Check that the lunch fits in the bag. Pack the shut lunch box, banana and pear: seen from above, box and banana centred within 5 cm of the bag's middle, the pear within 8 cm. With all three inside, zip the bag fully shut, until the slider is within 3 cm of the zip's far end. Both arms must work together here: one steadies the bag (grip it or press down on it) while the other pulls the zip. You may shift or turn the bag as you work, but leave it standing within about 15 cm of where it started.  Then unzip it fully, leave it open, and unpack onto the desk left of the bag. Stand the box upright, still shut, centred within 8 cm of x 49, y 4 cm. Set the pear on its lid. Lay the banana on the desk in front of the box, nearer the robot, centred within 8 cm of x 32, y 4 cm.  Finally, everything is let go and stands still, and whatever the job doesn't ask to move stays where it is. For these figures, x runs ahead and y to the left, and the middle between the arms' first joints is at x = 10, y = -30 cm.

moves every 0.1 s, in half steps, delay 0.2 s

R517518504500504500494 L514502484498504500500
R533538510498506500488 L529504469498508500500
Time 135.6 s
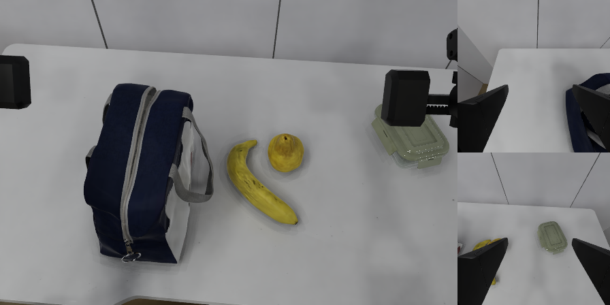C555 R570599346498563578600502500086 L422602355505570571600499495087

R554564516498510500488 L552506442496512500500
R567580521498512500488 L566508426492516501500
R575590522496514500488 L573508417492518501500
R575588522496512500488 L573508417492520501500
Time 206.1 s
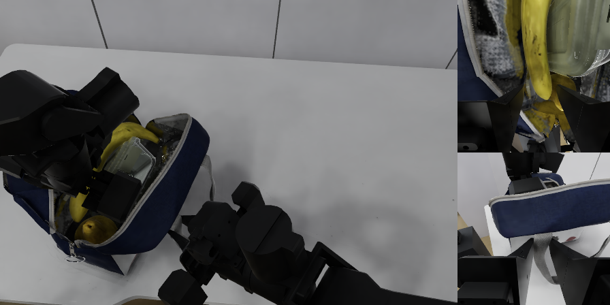C555 R482633312420535549553502585017 L447642329478596515592526471044

L500508500
L500506500
L498508500
L498512500
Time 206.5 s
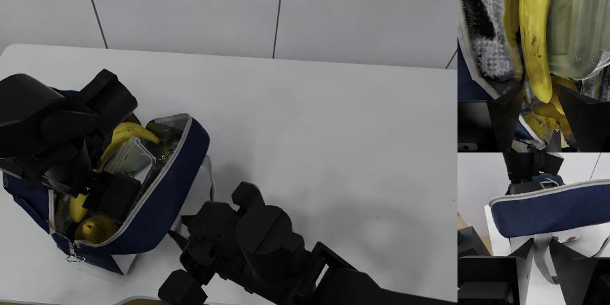C555 R482633312420535549553502585017 L447643329479596516592525470044

L498512500
L500508498500500500500
L498508498
L498510498
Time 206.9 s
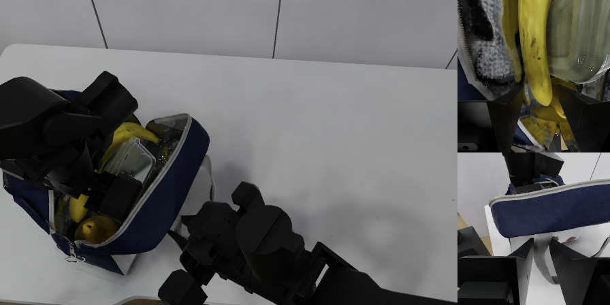C555 R482633312420535549553502585017 L447644330479596516592525471044

L498514498
L498512498
L500500500500500500500
L500500500
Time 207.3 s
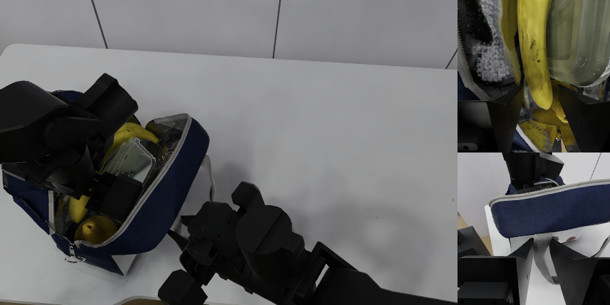C555 R482633312420535549553502585017 L447645331479596518592525471044

hold
hold
hold
hold
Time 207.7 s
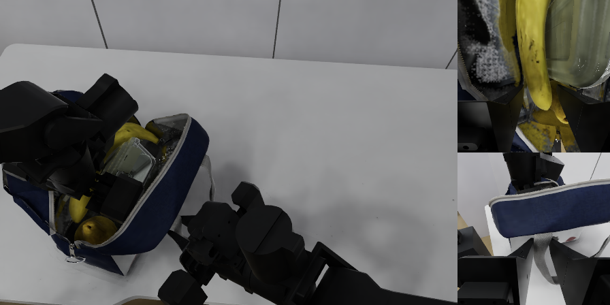C555 R482633312420535549553502585017 L447646330480596517592525471044

hold
L498504498
L498506498
L498506496
L498508496
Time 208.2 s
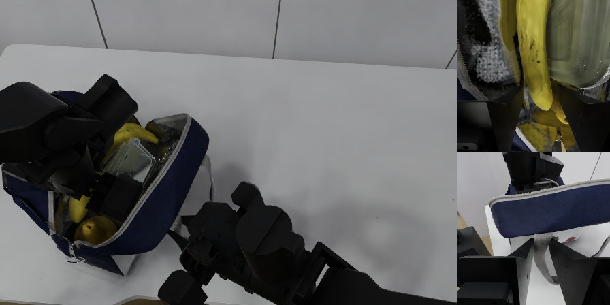C555 R482633312420535549553502585017 L447646331479596518592525471044

L500508498
L500508498
L500506498
L498506496
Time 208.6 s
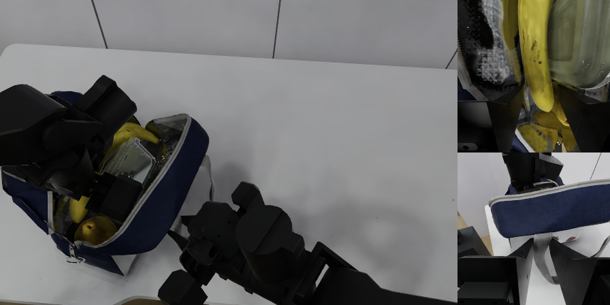C555 R482633312420535549553502585017 L446646331480596519592525471044

L498506498
L500508498
L500508498
L500508496
